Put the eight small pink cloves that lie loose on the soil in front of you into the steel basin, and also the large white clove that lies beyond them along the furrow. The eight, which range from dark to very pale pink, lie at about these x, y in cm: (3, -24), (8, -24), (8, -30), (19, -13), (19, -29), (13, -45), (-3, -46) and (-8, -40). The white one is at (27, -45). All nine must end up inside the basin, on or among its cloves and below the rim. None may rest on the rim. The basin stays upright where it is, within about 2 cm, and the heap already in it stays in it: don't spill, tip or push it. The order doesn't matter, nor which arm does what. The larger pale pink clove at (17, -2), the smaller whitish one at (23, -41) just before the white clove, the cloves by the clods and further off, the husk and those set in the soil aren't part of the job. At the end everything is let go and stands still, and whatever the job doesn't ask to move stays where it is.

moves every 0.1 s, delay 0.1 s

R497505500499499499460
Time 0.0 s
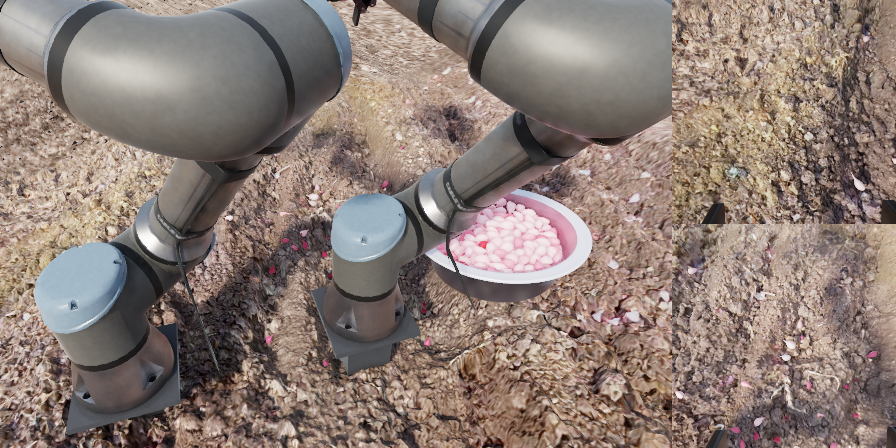C538 R498555484486588545596500530088 L370557441486588545595499531088

R493510500499497498460
R483525500496493496460
R473539501494489494490
R459557501491483490460
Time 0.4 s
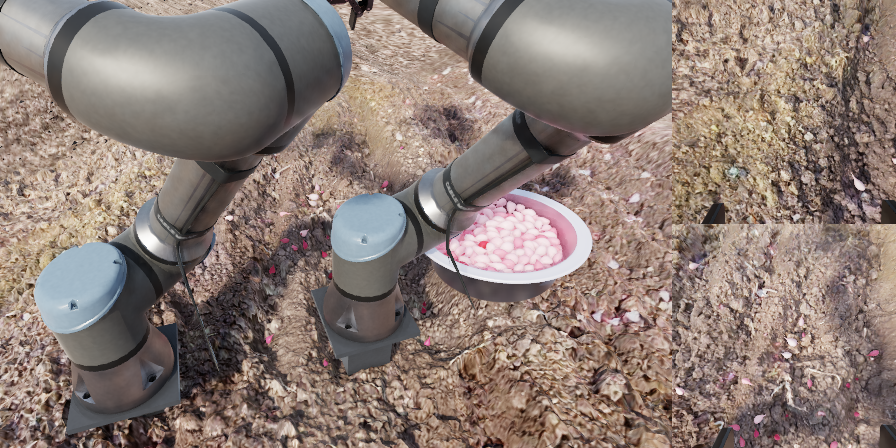C538 R496558484487589543594498533067 L370557441486588545595499531088

R447571501489479488460
R438581501487475486474
R433587501486472484479
R430589500485471483481
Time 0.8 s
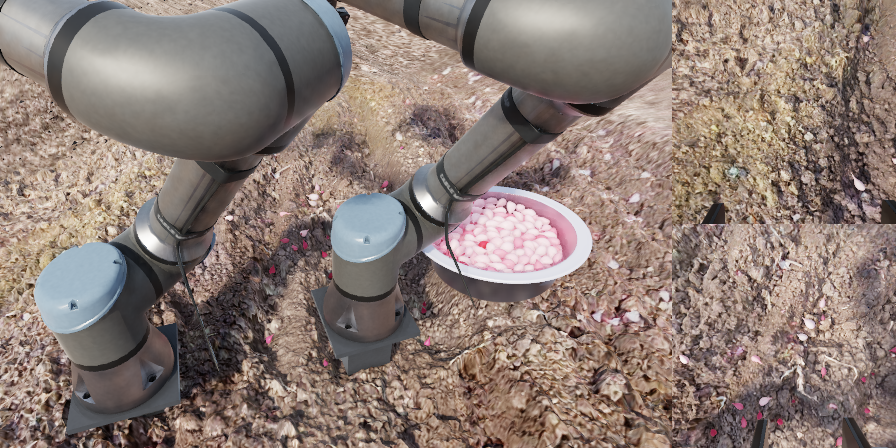C538 R483575484489594532587493549036 L370557441486588545595499531088

R428591500484470483491
R428592500484470483500
R429593500484470483500
R431594500485471484500
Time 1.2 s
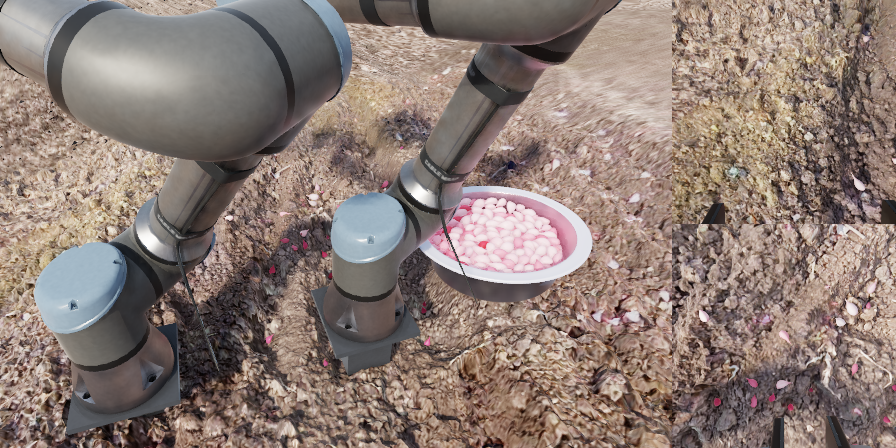C538 R466597485497598518570489570027 L370557441486588545595499531088

R433596500485472484500
R435597500486473485500
R438598500486474485500
R441601500487475486500
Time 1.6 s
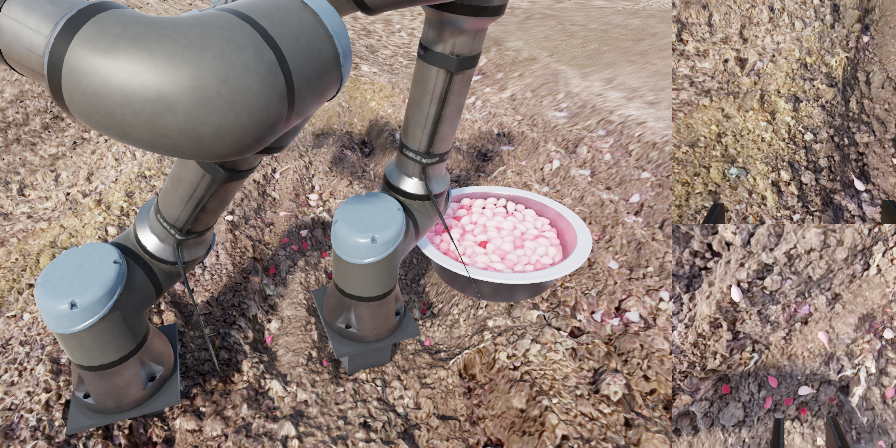C538 R450620485508600506551491586027 L370557441486588545595499531088

R444602500488477487500
R449598500489479488500
R454594500490481489500
R462582500492484491500
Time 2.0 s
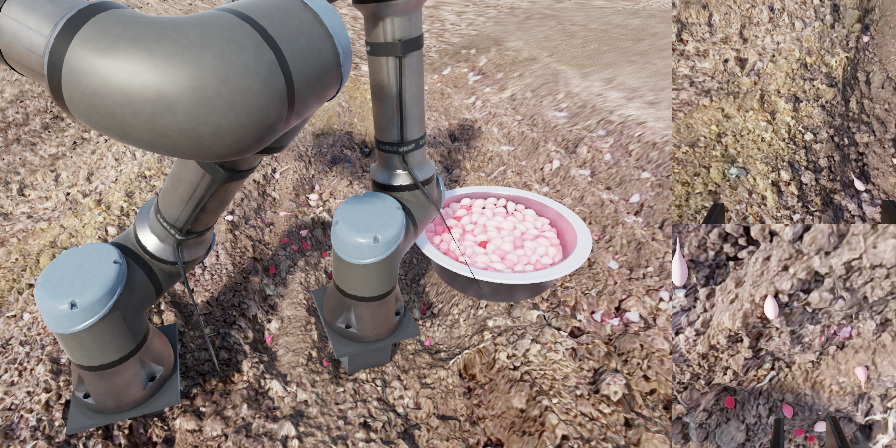C538 R437644485518598498533496594027 L370557441486588545595499531088

R468571500493487493500
R476554500495490495500
R482540500496493496500
R488526500498495498500
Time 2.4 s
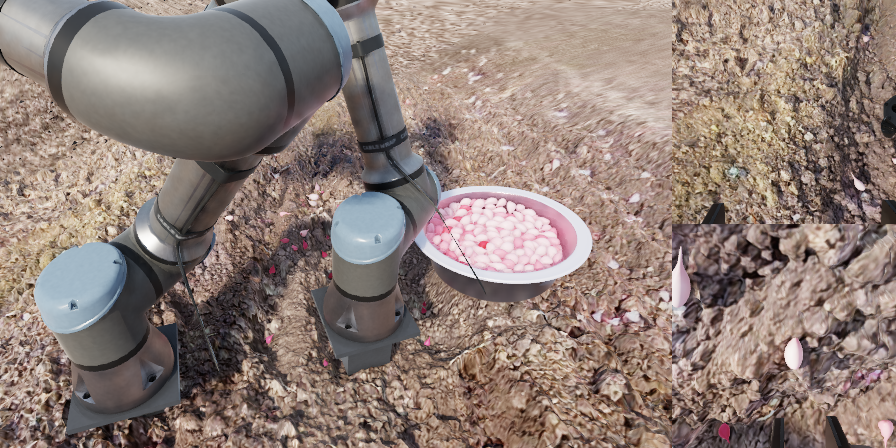C538 R430660485524597495523499597027 L370557441486588545595499531088

R493516500499497499500
R496509500
R498504501
R498502501
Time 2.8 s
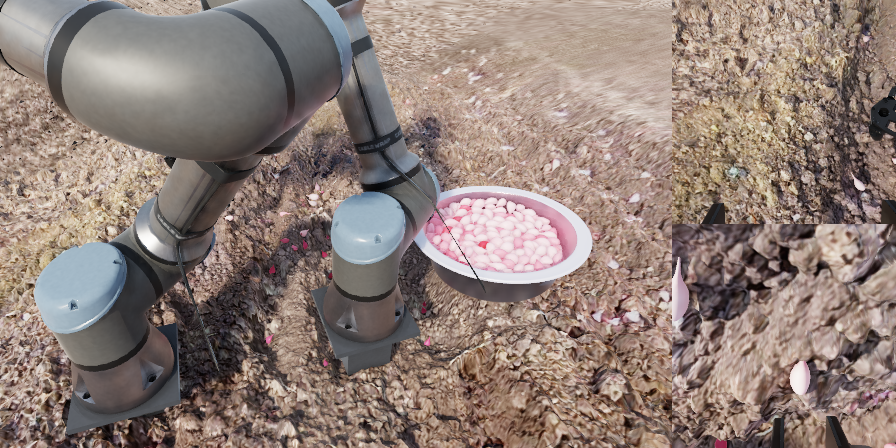C538 R428663485525597495521500598027 L370557441486588545595499531088

hold
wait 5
R501503500496501500500
R501506500493501501500
R502512500486503502500
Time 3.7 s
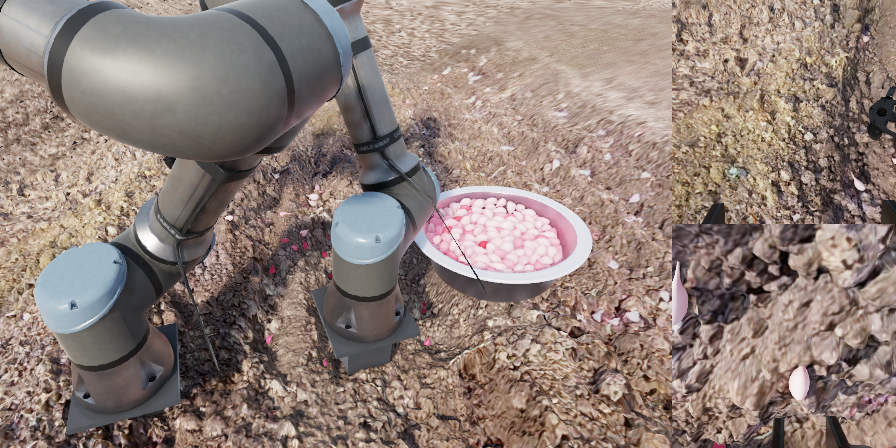C538 R428664485525597494520501598027 L370557441486588545595499531088

R503516501481504504500
R503519502481504504500
R503521502481504504500
R503521501487503503500
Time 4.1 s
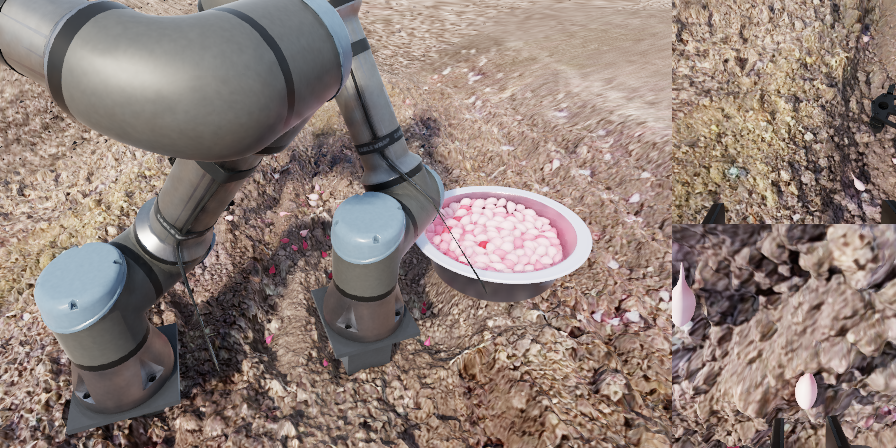C538 R428668485522595479523516596027 L370557441486588545595499531088

R502520499491502502500
R501517498495501501500
R501514498
R500510498
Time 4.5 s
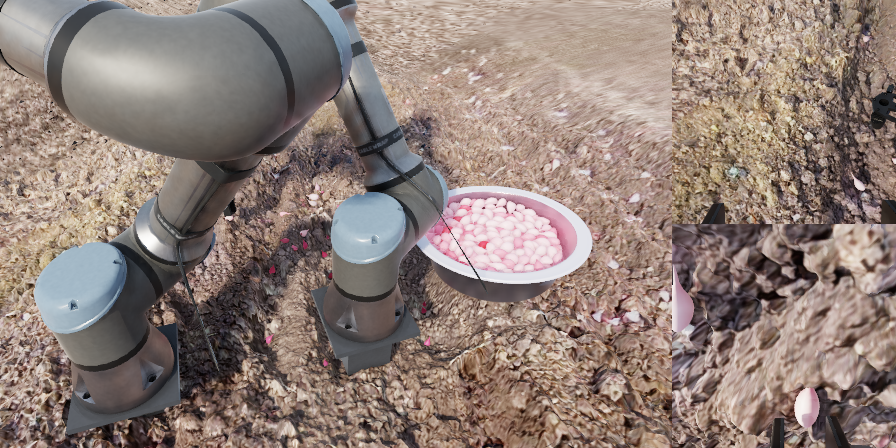C538 R428672485520594472524523594027 L370557441486588545595499531088

R500507499
R501505499
R501504499
R501504499
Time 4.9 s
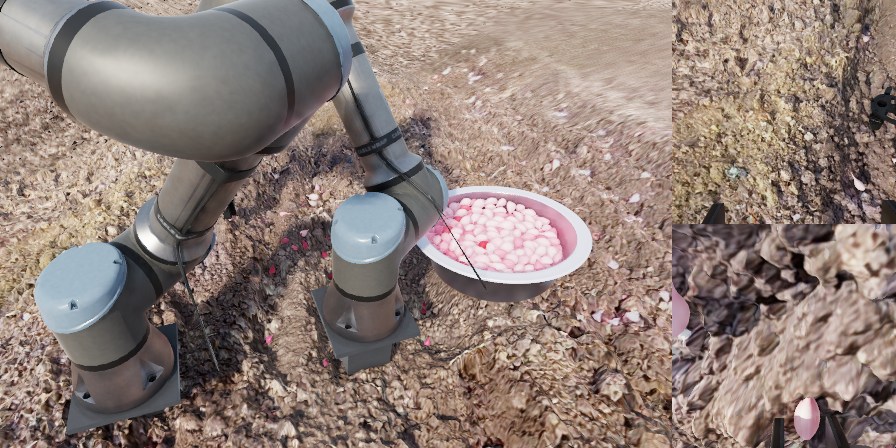C538 R428674485520594472524523594027 L370557441486588545595499531088

R501504499
R501504499
R501503499
R501502499
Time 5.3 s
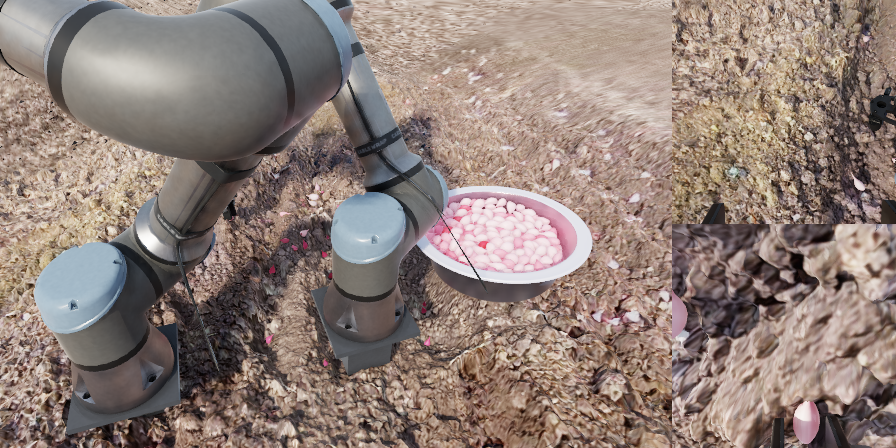C538 R428675485520594472524523594027 L370557441486588545595499531088

R501502499
R501501499
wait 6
R500500500
R500501500
R500501500500500500474
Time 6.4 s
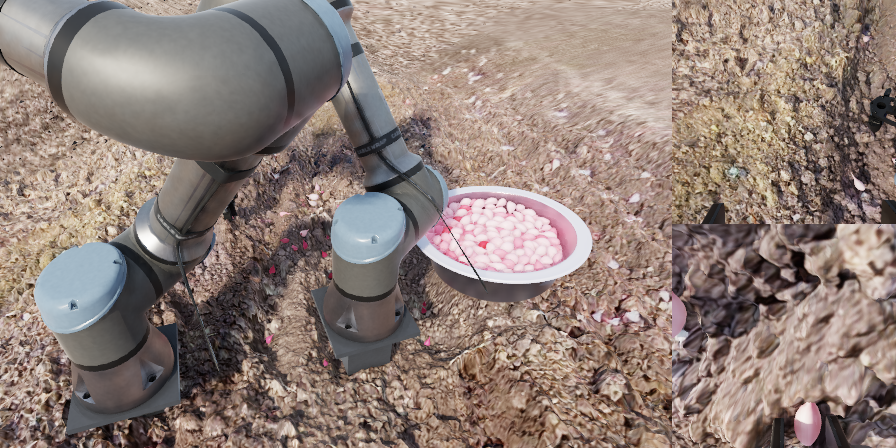C538 R428675485520594471524524594027 L370557441486588545595499531088

R500501500500500500474
R500501500500500500474
hold
R500501500500500500480
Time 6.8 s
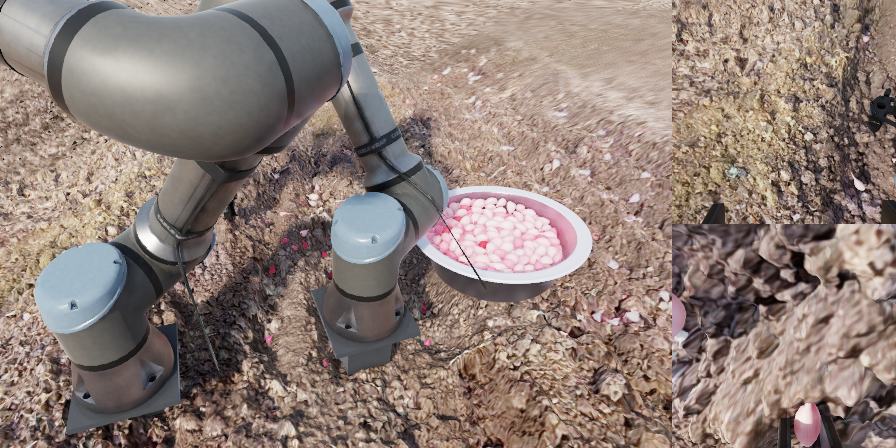C538 R428675485520594471524524594013 L370557441486588545595499531088

R500500500500500500487
R500500500500500500487
R500495500500500500487
R500490500
R500478500
R500466500
R499463501
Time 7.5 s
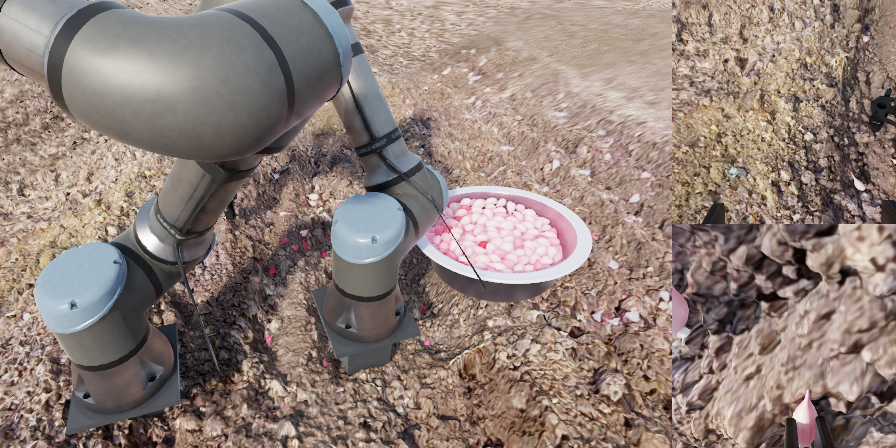C538 R429673484520594471524524594013 L370557441486588545595499531088

R499465501
R499474500
R499483500
R499489500
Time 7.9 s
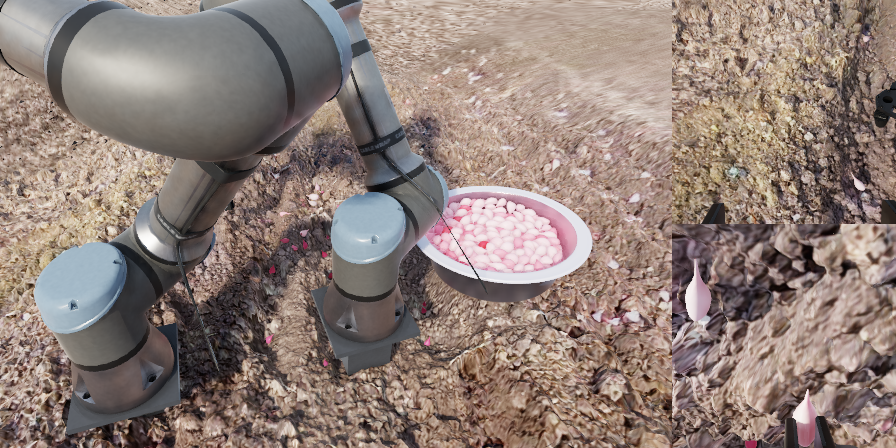C538 R429666484520594471524524594013 L370557441486588545595499531088

R499493501
R499495501
R499496501
R499497501
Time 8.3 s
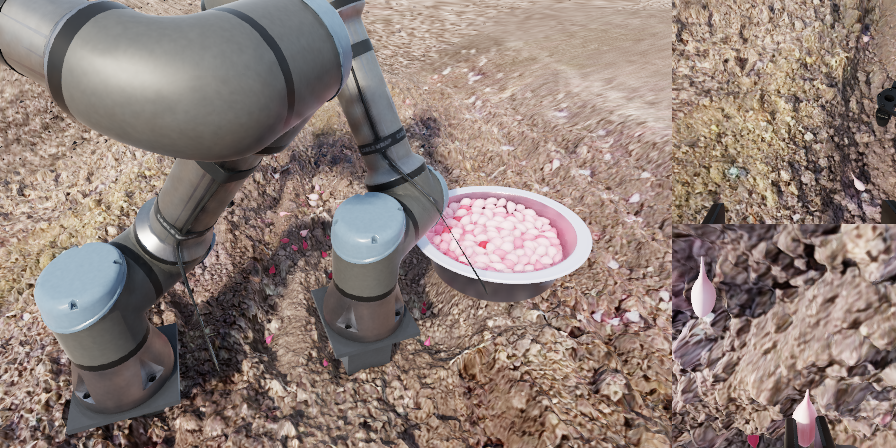C538 R429665484520594471524524594013 L370557441486588545595499531088

R499498500
hold
hold
hold
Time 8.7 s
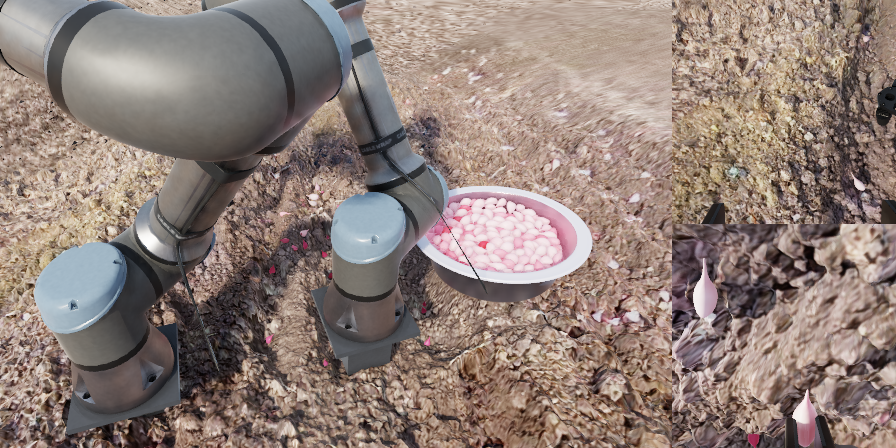C538 R428664485520594471524524594013 L370557441486588545595499531088

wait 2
R503495501500501501490
R506489502
R520475506502504502490
R533462510503507503490
R556453514504509504490
R575447517504511505490
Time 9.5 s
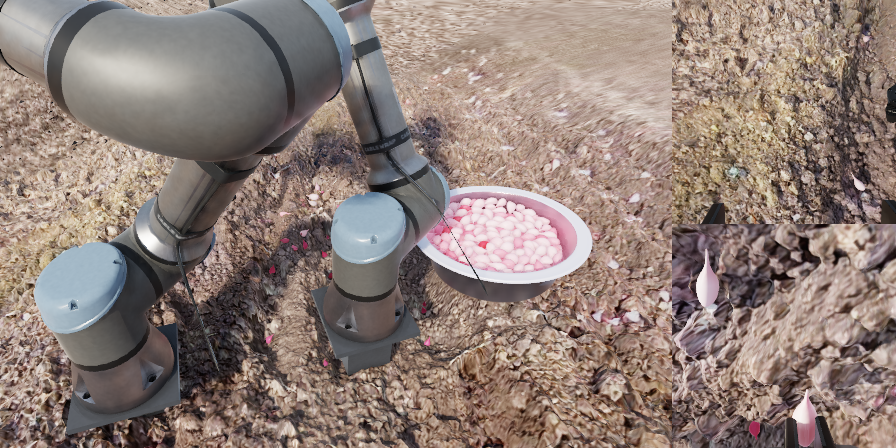C538 R433657486517595472527523594013 L370557441486588545595499531088

R592449517504512505490
R604453515504512505490
R612459511504512505490
R616464508505512505490
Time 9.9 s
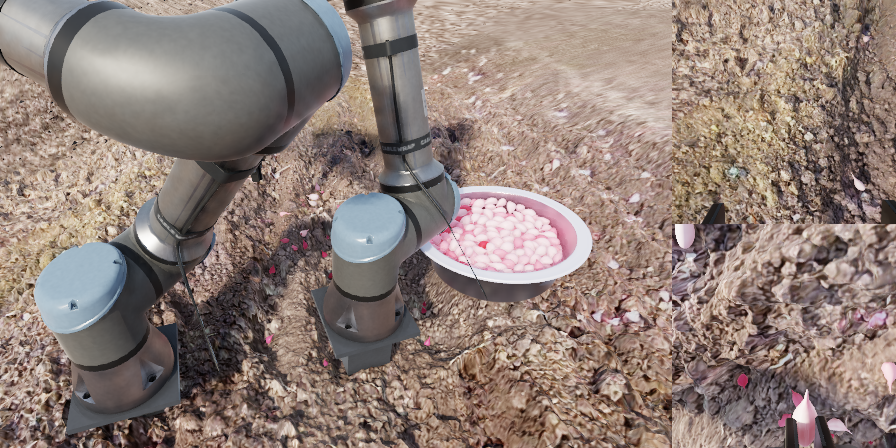C538 R455645490510596474535521591013 L370557441486588545595499531088

R619470503504511505490
R620474499504510504490
R621478494504509504490
R621480489504509504490
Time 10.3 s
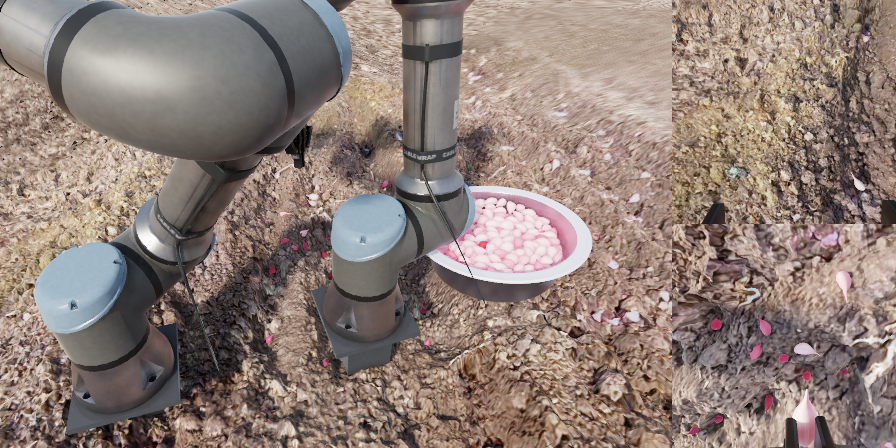C538 R483638492504597477542519589013 L370557441486588545595499531088

R621482483503509503490
R621484478503508503490
R620486472503508503490
R619487467503508503490
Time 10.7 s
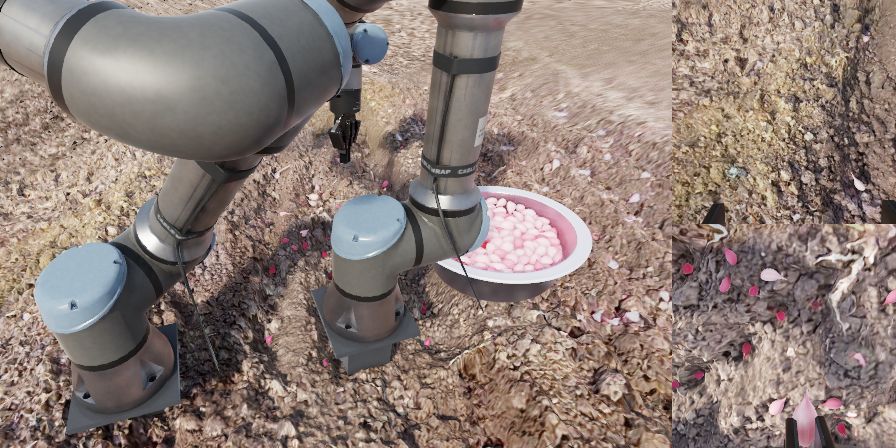C538 R512633488499598480548518586013 L370557441486588545595499531088

R617488461503508503490
R615489456503508503490
R612490450503508503490
R610491445503508504490
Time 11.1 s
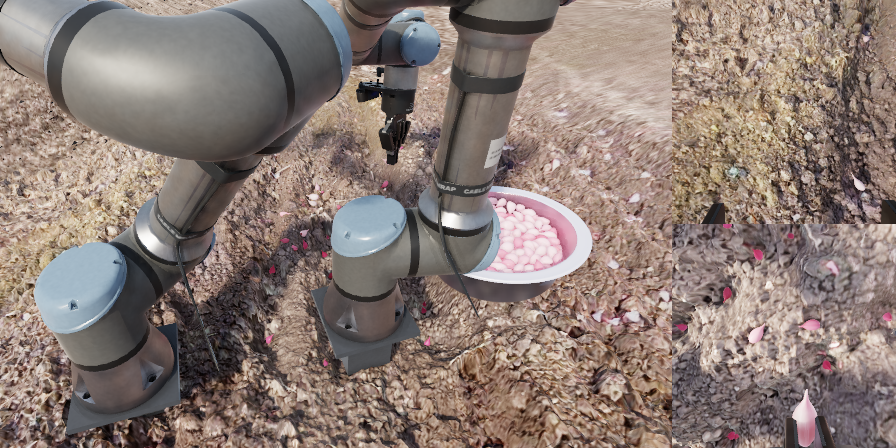C538 R540630479495598483553517583013 L370557441486588545595499531088

R605492440503508504490
R600493436502508504490
R589495436502507503490
R579496438502507503490
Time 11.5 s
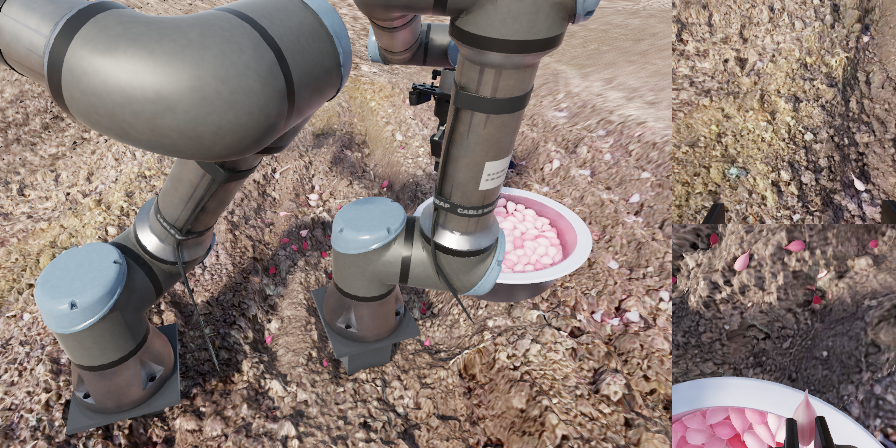C538 R565628465491599486558517580013 L370557441486588545595499531088

R564496446502506502490
R553497453502505502490
R539498463502505502490
R528499472502504502490
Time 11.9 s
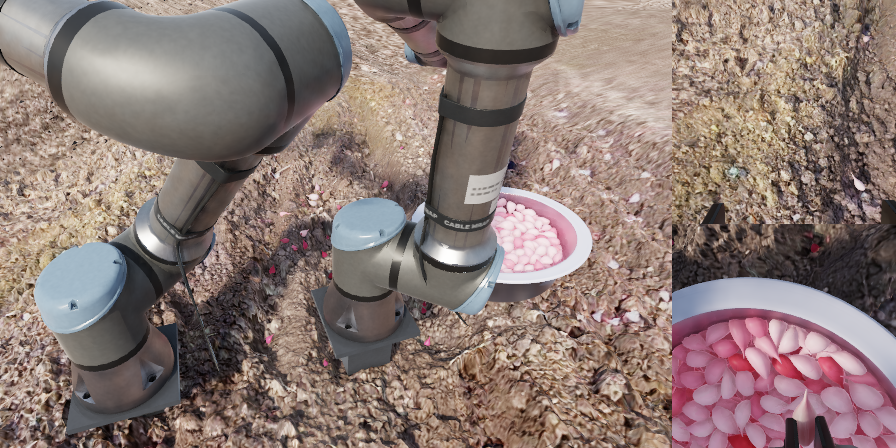C538 R580628453488599488561517577013 L370557441486588545595499531088

R518500482501503501490
R510500489
R506500494
R503500497
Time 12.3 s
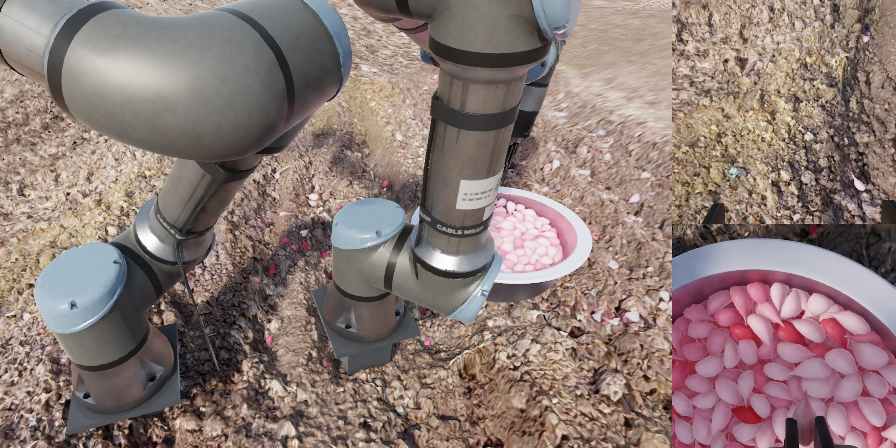C538 R584627449487599489563517576013 L370557441486588545595499531088

R502500499
R501501499
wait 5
R499503496500500502490
R499505491499500503490
R498511478498500506490
